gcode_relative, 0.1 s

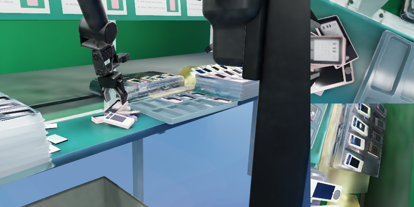R 358 -337 232, 79 20 -58, 25 -97 1, 107. L 358 268 73, 10 -29 -95, -95 -30 -1, 69. Camera -628 980 384, 70 -66 -26, -69 -73 0

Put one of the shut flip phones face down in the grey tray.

T2 G91 G1 X-0.5 Y-0.6 Z-1.9 A0.0 B0.0 C0.0 S68.6
